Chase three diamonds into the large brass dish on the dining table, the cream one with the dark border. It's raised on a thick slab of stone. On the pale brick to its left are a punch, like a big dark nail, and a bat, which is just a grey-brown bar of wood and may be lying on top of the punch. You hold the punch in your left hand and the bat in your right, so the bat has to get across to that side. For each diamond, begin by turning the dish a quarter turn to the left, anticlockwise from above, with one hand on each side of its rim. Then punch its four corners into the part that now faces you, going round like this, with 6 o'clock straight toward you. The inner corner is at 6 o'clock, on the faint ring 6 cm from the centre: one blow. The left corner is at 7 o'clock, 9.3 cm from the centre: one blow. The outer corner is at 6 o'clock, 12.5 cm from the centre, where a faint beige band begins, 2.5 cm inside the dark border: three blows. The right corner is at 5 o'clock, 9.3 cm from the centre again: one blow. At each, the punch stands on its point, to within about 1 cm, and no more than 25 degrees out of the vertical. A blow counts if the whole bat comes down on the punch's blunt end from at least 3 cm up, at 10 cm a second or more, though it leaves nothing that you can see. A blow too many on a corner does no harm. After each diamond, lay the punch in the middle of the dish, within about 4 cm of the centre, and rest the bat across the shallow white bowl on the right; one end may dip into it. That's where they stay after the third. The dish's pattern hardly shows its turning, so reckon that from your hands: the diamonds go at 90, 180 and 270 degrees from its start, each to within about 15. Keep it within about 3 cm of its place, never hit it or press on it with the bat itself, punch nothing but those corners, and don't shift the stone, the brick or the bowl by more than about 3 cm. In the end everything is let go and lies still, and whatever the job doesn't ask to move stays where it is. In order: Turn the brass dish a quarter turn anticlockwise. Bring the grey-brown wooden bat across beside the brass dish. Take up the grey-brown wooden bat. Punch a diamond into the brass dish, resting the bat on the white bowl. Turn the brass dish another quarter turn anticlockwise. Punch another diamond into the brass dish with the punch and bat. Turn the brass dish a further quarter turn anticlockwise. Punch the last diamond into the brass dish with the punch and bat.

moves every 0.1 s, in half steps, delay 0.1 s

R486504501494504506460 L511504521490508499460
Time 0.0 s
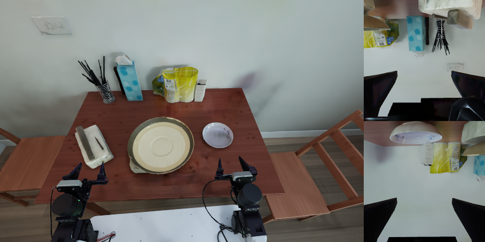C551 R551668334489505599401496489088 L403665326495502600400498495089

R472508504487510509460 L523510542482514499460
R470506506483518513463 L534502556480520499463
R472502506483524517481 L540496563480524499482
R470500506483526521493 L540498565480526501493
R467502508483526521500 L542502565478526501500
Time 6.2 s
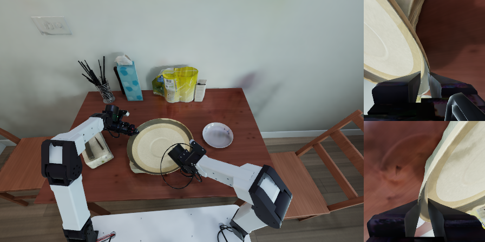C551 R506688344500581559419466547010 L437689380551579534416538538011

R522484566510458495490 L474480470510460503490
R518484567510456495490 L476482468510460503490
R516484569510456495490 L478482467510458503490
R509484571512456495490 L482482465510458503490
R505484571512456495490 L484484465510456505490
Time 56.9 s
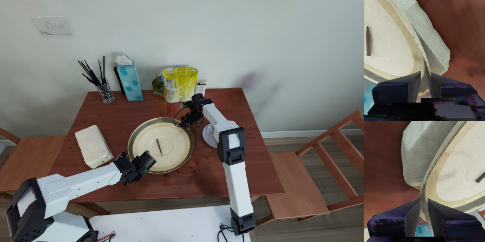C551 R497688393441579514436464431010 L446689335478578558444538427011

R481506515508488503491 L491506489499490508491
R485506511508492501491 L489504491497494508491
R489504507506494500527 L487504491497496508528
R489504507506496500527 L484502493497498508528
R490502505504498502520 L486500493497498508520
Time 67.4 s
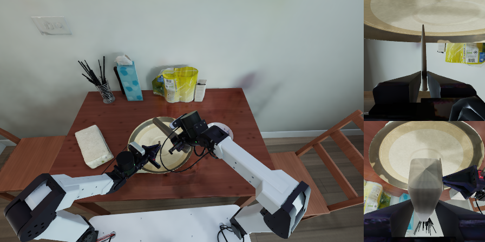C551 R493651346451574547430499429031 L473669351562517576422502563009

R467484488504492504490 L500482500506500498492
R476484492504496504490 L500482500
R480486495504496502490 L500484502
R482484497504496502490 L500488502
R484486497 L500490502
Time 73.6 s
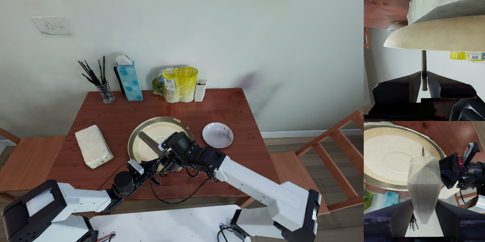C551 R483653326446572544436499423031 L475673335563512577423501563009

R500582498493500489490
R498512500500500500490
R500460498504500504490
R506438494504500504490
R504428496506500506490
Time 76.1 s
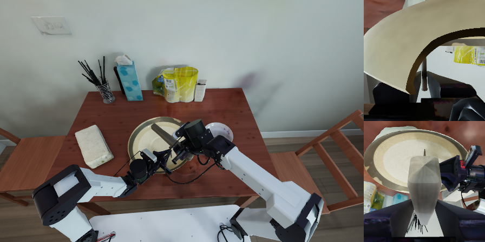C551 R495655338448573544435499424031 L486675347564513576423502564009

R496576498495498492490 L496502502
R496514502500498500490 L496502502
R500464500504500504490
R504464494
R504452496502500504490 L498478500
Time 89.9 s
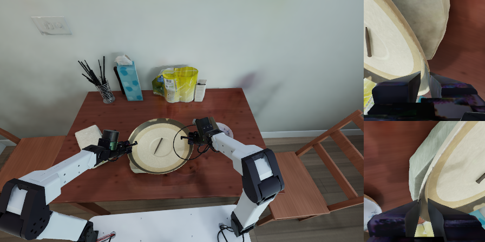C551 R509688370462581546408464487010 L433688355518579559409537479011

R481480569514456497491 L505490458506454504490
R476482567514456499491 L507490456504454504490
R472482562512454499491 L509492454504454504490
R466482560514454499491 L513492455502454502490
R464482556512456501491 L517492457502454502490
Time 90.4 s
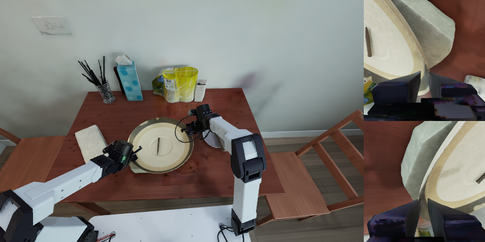C551 R505688383449580531417464457010 L438687344497579562421536450011

R475482538512470501491 L506492474502470504490
R476480534514474501491 L505492478504472504490
R471480538514472503491 L507492478504470504490
R472482534514474503491 L503490480504472504490
R474488526512478503491 L501496484502478504490
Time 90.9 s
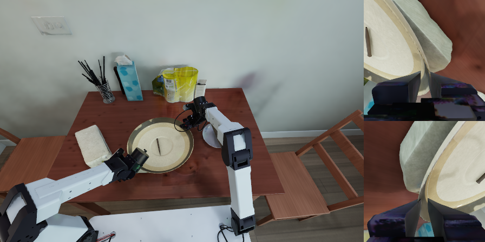C551 R500688390443580519429464440010 L443687337484579559435536434011

R476490527512480503491 L499498488504482504490
R478492525512482503491 L497498492504484506490
R481494521512484503491 L495498490502486506490
R481498517510486503491 L495502490500488506491
R481502515510488503491 L493506489499490508491
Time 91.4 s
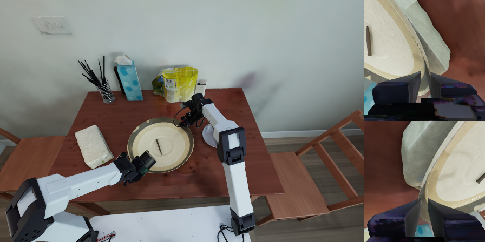C551 R497689393441580514436465432010 L446688335478578558443538427010

R481506515510488503491 L493508489499490508491
R485506511508490503491 L489506491497494508491
R487506509506494502528 L486504493495496508528
R488506507506494500528 L486502493496500506528
R488504505504496502520 L488500493498500506520
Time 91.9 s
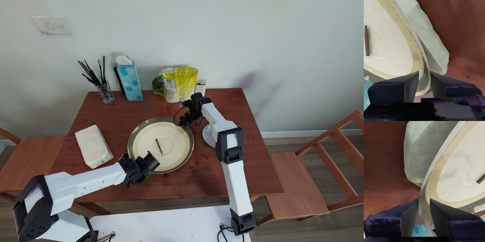C551 R496690395441579513439467428033 L446689334474578557446538424034

R492498503 L492500493
R492498501 L492500495
R492498501 L494500496
R494498500 L494500498
R494500500 L496500498
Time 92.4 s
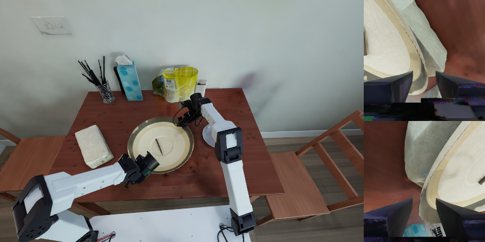C551 R495689395440579514440467427036 L446689334473578557446536424037

hold
hold
hold
hold
R506478504 L498486496
R509456509 L494470494
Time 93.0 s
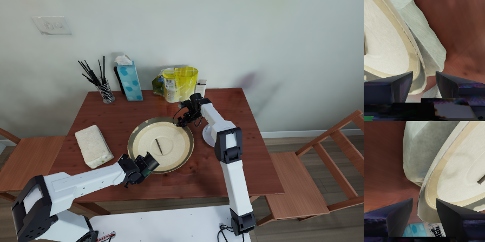C551 R494689396439578514441467427036 L445689334472578557446536424037

R524446500500504498500 L494456494498500498500
R541452489500508496500 L496450494496502498500
R556470478505514492518 L505462508488510495509
R564486472509518491518 L517478521480518493509
R566494472511522491510 L524494532478524493505
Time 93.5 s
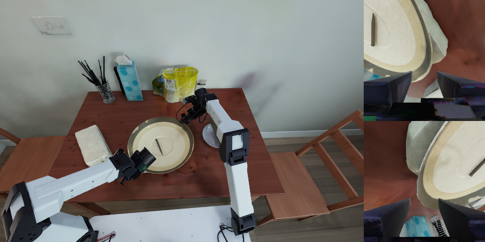C551 R501679393441579518437469429048 L445679334475580555444535425043

R566494474512524493500 L530502532476526492500
R566492474512524493500 L532504534477526490500
R566492476512522493500 L532502534479526491500
R566496474513522491500 L530504536479526491500
R568496472513524491500 L530504536479526491500
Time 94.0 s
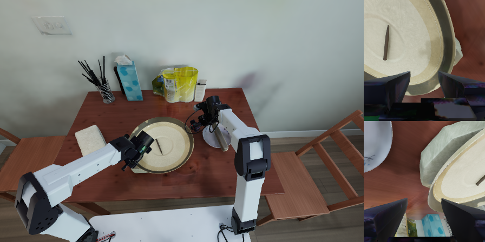C551 R518679383451580534424479439054 L450679344490590542432525431045

R568498472512524493500 L530506534479526489500
R568498474512524493500 L532506534477526488500
R568502472512522493500 L530508534477524490500
R566504472513522491500 L530512532479524491500
R566508472513522491500 L528514532479524491500
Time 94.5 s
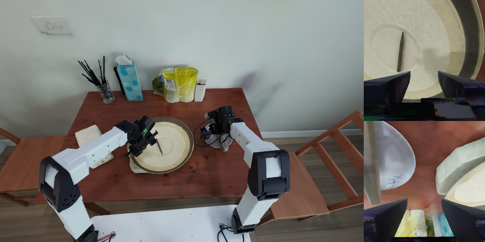C551 R531680375460579546415487449054 L456681352501596528423519440045

R566508472513524491500 L530514534479526489500
R566510472512524493500 L530514532477526488500
R564512474511522493500 L528516530479524489500
R543506485508514495500 L519512515484516493500
R537506488508514495500 L517512513486514493500
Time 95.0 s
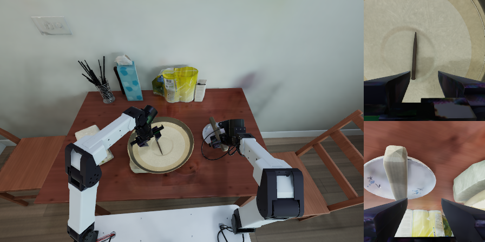C551 R545684367472578557408494462054 L461684361511599512414515451045

R537508486508514495500 L519510517486514493500
R539508485506514494500 L517514517486512493500
R531504490506510496500 L511512511488510493500
R526502494506510496500 L512508507492508493500
R524502494506508496500 L512506507492506495500
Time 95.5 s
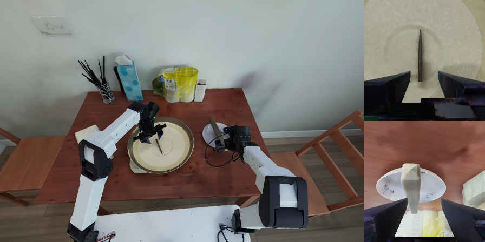C551 R551687364478576561405498469054 L464686365514599503411514458045

R522500493504508496500 L512506507492506495500
R520500495504508496500 L510508505492506495500
R518502495504508496500 L508508505494504496500
R520502495504506496500 L510508505494504496500
R518500495504506496500 L510508505494504496500
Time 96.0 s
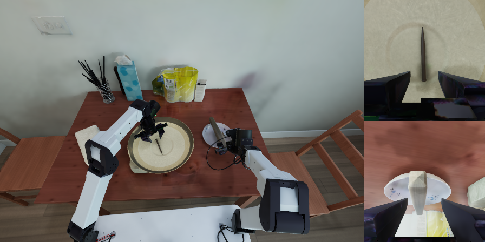C551 R555689362481575564404499473054 L465687367515599499409513461045

R514498499504504496500 L508506501494502496500
R510496501 L506504498
R508496501 L506502500
R508496501 L506504500
R508496501 L504504500
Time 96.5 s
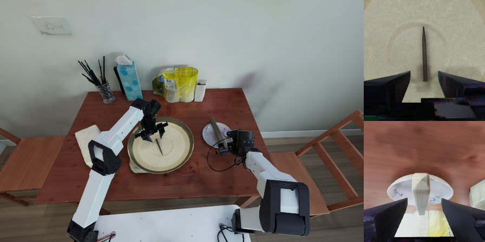C551 R555689362482574564404500473054 L465687367515599497409513462045

R508496501 L504504500
R506498500 L504502502
hold
hold
hold
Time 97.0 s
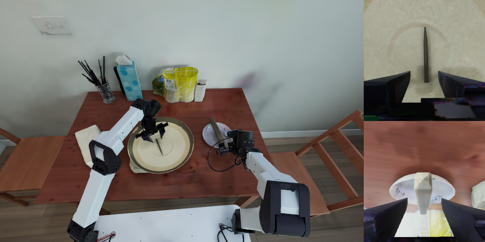C551 R556688362484574565403501474054 L466688367517599496409514461045

hold
R495500520 L500510500
R489498541500502502500 L500520500
R482500557 L502524502
R482502563502504502500 L504520504
R485520551 L504514504
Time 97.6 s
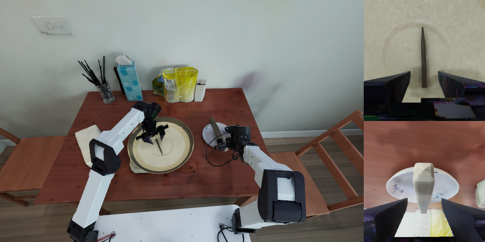C551 R554689371484574565403501475054 L465693367516599495409513461045

R489534541 L504512504
R492534528 L504510504
R493524522 L504508502
R495510514502500500460 L504508502502500498460
R495502508500500500460 L504506502502500498460
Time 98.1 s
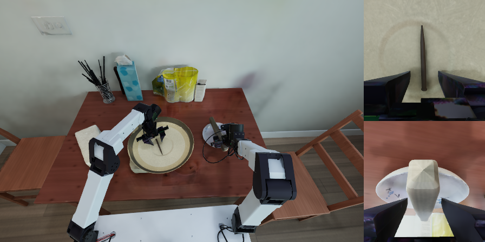C551 R553696377484574565403501475040 L465694366516599495409513461031

R496498504500500500460 L506504504502500498470
R496498502500500502470 L504504504502500500490
R496498502500500502470 L502504502502500500491
R496498502500500502470 L502504500500500500492
R496500502 L502502500500500500492
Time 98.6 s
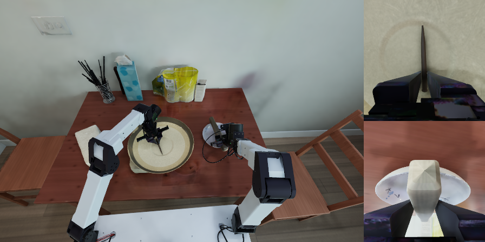C551 R553696377485574565403502476031 L466695367518598496409515462010

R496478502 L502480500502500500492
R498456502 L500458498504502500492
R496436500 L501442492516508499492
R492428499 L499440486528514500492
R482432493502496500490 L505446492540516497492
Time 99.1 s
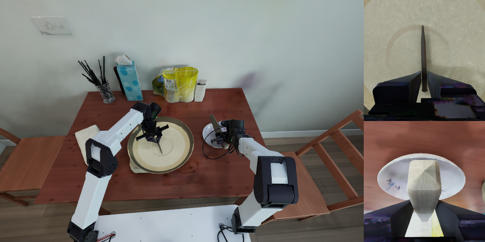C551 R552688377484575565403501475031 L466689365518598501408517465009

R479436489502494500490 L506456496542518497492
R473438486502492500490 L506462500542518497492
R471436486502492500490 L506462500542518497492
R467436486502492500490 L506460500542518495492
R467438484502492500490 L506460500542518495492
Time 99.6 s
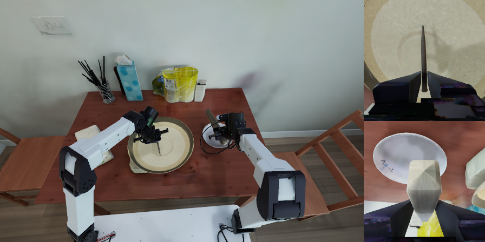C551 R545672373480574564405501469031 L468680361522593528405527487009

R463444482502490500490 L508460501544518495492
R461446479502490500490 L508460501544518497492
R455452479502490502490 L508460501544518497492
R453454477502488502490 L508462501544518495492
R451460477504488502490 L508464501544518495492
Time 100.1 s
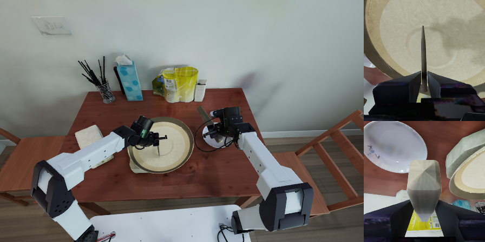C551 R535662368474575561408500461031 L469675359530582549405530508009

R448464475504488502490 L508464501544518495492
R446468474504486500490 L508466499544516495492
R444470474504486500490 L510466499544516495492
R444474474504486502490 L510466499546518495492
R443478476504486502490 L510466497547518493492
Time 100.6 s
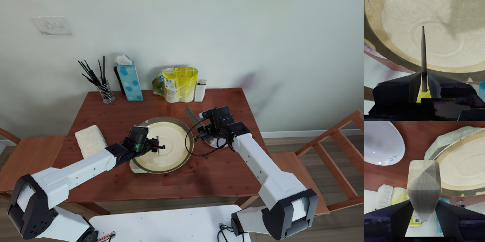C551 R520656360465574557414500448031 L470672356541562567409526532009

R443480476504486502490 L510466497547518493492
R441478476504486502490 L510466497547518493492
R442480474504488502490 L510468495545518493492
R442480474504488502490 L512468493545520493492
R441482476504486502490 L513468491547520493492
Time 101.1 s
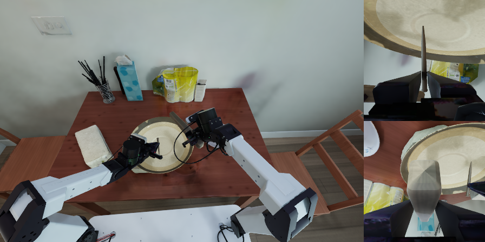C551 R506653353458574552422499438031 L471671353552539576415515550009

R441480476504486502490 L513468489547520493492
R441480476504486502490 L511470491543518493492
R445482476504488504490 L509470493539516492492
R465486488504494502490 L504472496528510494492
R470486492504494502490 L504474498516506495492
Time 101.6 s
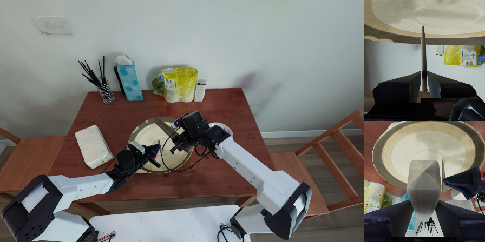C551 R494651347452574547429499429031 L473670351561519577422503562009

R468484492504494502490 L502478500508502497492
R467484488504492504490 L500484500506502498492
R474486492504494504490 L500484500
R478486495504496504490 L500484500
R480486497 L500488500
